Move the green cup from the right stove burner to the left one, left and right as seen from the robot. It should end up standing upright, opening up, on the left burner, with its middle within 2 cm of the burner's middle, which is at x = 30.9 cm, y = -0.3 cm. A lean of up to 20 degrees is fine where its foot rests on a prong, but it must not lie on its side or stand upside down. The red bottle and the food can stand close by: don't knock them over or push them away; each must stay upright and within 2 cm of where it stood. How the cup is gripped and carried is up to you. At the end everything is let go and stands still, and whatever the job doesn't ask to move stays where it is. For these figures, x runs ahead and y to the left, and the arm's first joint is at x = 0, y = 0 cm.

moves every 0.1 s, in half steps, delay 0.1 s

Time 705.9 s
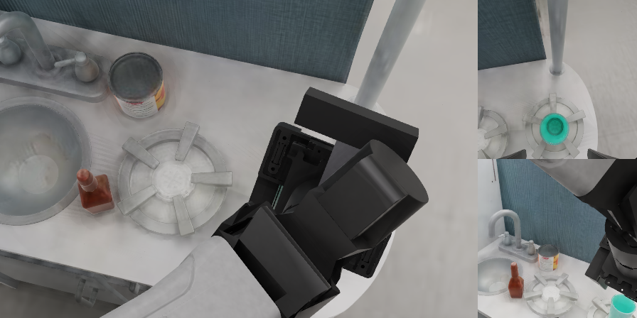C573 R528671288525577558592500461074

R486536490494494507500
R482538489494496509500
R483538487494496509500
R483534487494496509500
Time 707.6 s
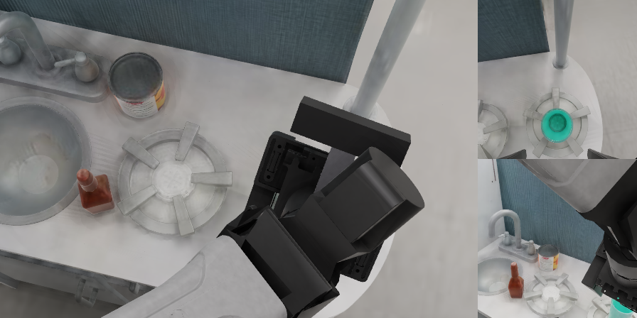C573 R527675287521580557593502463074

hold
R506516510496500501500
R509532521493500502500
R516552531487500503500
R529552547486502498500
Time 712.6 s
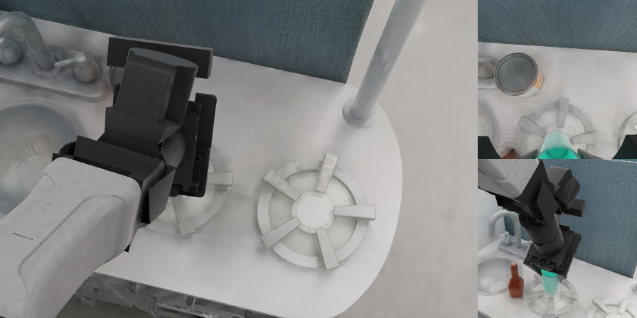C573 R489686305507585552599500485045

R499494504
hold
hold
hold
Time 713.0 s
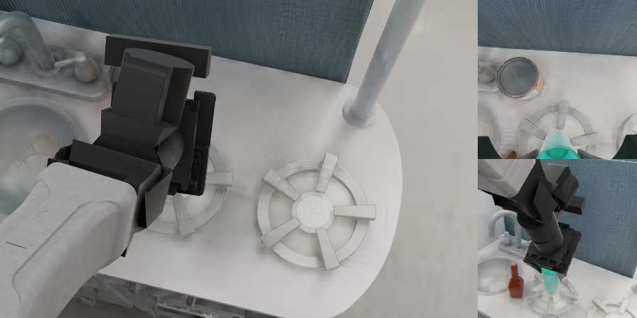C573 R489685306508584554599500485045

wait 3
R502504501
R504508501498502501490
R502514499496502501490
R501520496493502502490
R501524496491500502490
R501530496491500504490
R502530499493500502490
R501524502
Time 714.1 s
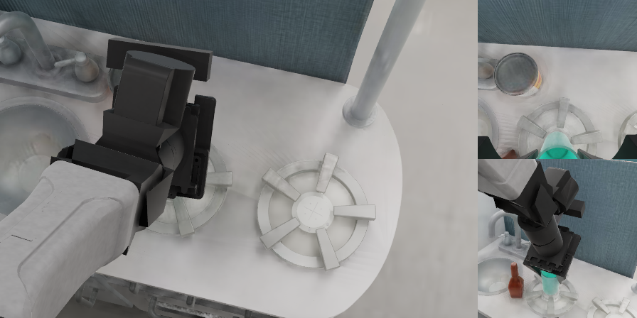C573 R489687305508585551599500484045

R503518503
R502516501
R501516498
R501516496493500502490
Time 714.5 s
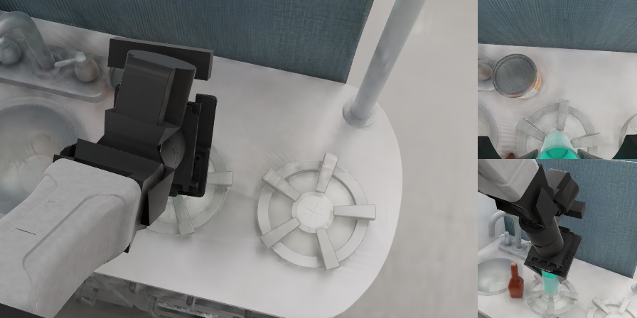C573 R489687306508585553599500484045

R501518496493500502490
R501514496
R502504501
hold
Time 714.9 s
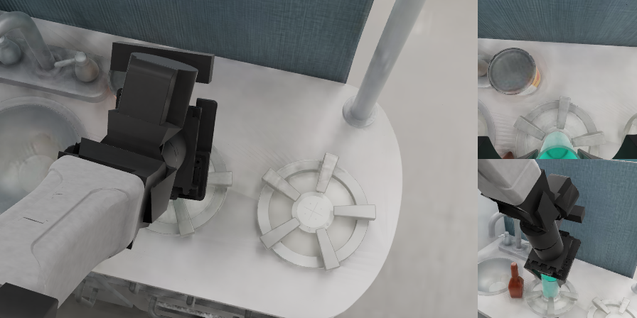C573 R489690305508586550599501484045

hold
hold
R501498502500500500519
R501498502500500500519
R501498502500500500518
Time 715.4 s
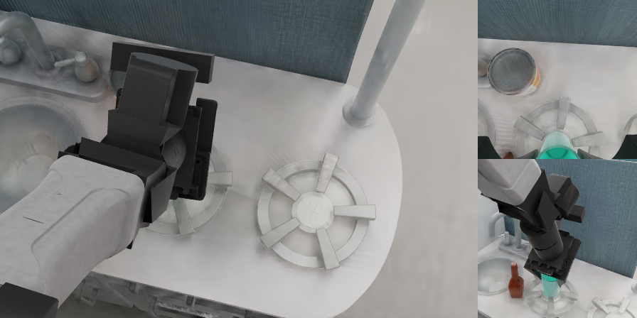C573 R489690305508586550599500484061

hold
R501496504
R499496504
hold
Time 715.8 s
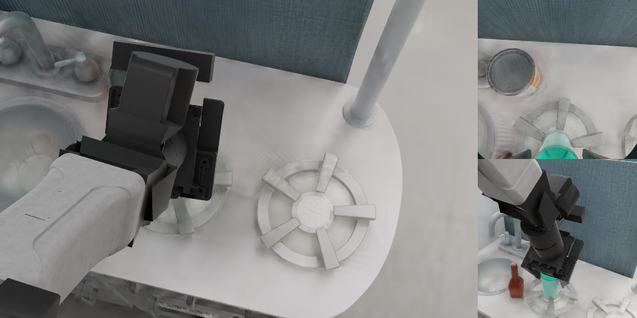C573 R489690306508586550599500484062

hold
R498486491
R498474485
R495448472
R493424465
R493406457502500499512
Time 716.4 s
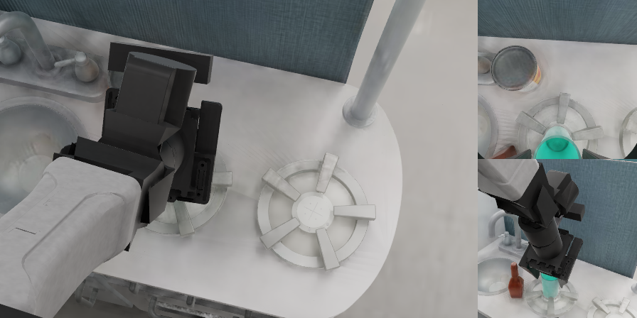C573 R488684303508586550599500484062

R493404448500500500512
R493422448496500501506
R491440450493498502500
R488472459491496504500
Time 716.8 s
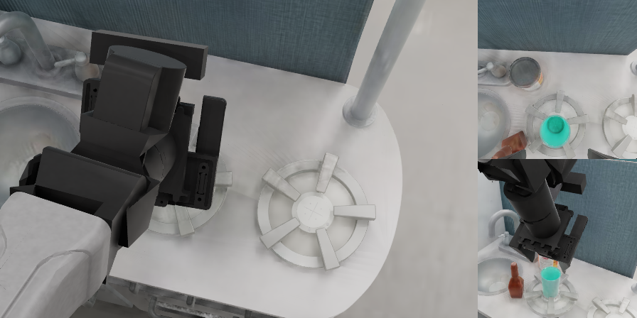C573 R488670299510584553598500482074

R490490468491496504500
R491498479493496502500
R495496488
R497492495
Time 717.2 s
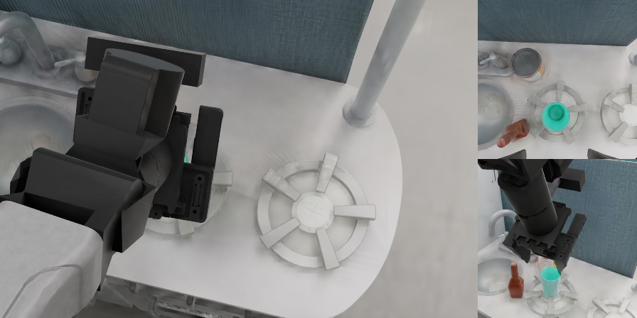C573 R487669295508587549598501482074

R499492498
R498490499504496499500
R499492502
R499494502
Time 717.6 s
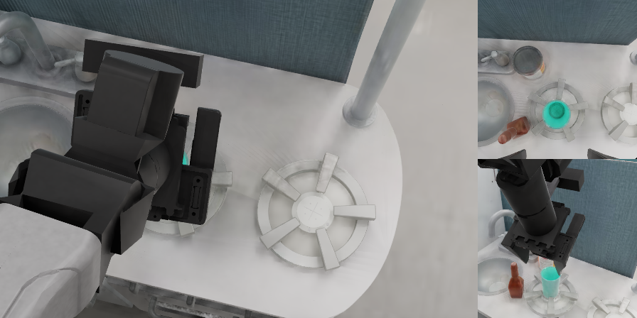C573 R487668295508586550599500484074

hold
hold
hold
hold
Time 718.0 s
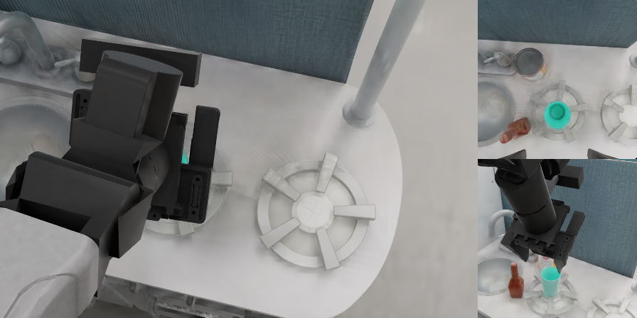C573 R487668295508586550599500484074

hold
hold
hold
hold
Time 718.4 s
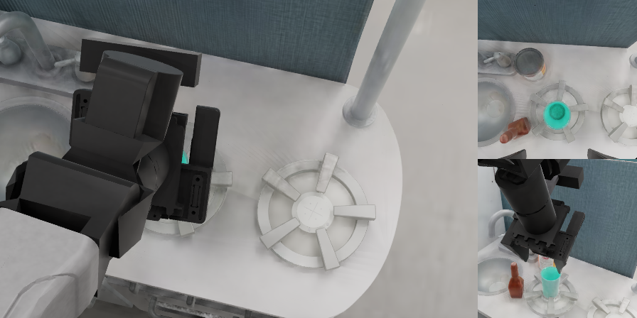C573 R487668295508586550599500484074

hold
hold
hold
hold
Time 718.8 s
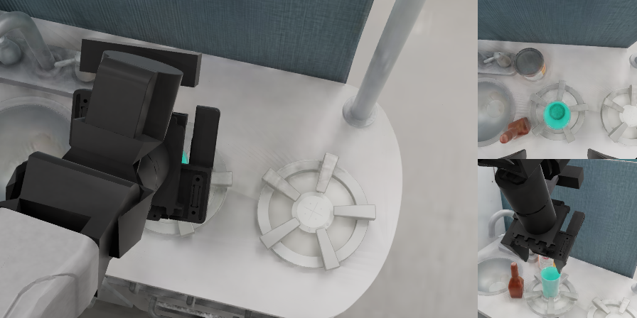C573 R487668295508586550599500484074

hold
hold
hold
hold
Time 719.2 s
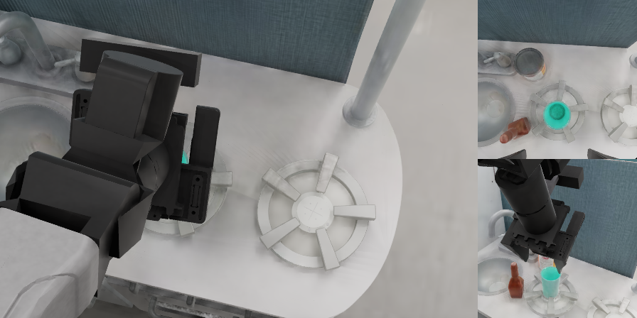C573 R487668295508586550599500484074

done
